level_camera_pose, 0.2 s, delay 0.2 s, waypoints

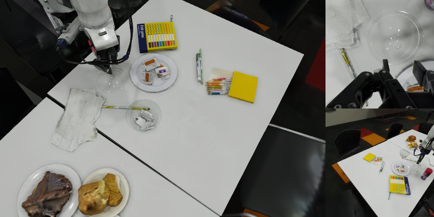R -181 617 491, 0 100 0, 38 0 93, 42. Camera 716, 0 89 46, 100 0 0
R455654373500600500538500593042

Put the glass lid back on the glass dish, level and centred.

R450656374500600500545500589042
